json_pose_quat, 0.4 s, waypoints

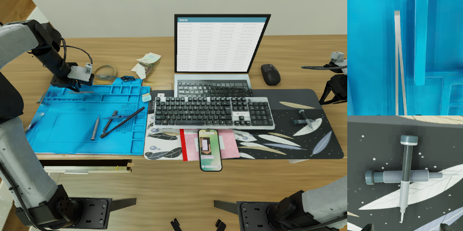R 330 -488 127, 1 -1 -100, 9 -100 1, 37. L 437 402 38, 0 1 -100, -100 -1 0, 18. Camera 56 -5 551, 45 2 -89, 2 -100 -1
{"right": {"position": [0.330, -0.488, 0.127], "rotation": [0.003, 0.999, 0.043, 0.002], "gripper": 0.037}, "left": {"position": [0.437, 0.402, 0.038], "rotation": [0.004, -0.712, 0.702, 0.001], "gripper": 0.018}}

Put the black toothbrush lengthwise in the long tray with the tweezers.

{"right": {"gripper": 0.038}, "left": {"position": [0.380, 0.256, 0.115], "rotation": [0.007, -0.828, 0.561, -0.004], "gripper": 0.017}}
